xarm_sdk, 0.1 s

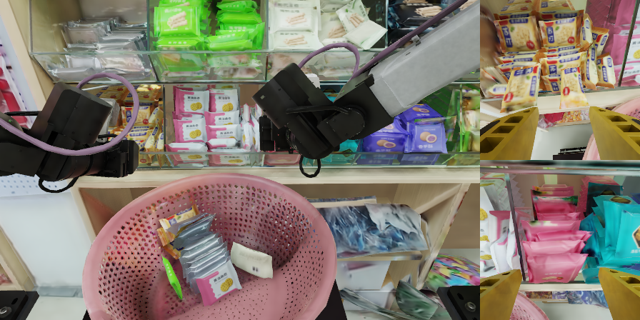R 296 -112 125, 91 -2 -42, 0 -100 4, 84. L 271 235 93, 87 -5 -49, -7 -100 -3, 56. Camera -247 -9 416, 84 0 -55, 0 -100 -1
right.set_servo_cartesian([295.7, -112.3, 124.7, 174.9, -65.1, 4.4])
right.set_gripper_position(756)
left.set_servo_cartesian([270.6, 235.4, 93.3, -176.4, -60.6, -7.2])
left.set_gripper_position(505)

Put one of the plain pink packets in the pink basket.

right.set_servo_cartesian([315.0, -106.6, 120.2, 178.0, -65.3, 3.0])
right.set_gripper_position(768)
left.set_servo_cartesian([289.1, 223.2, 87.2, -177.8, -61.3, -8.4])
left.set_gripper_position(496)
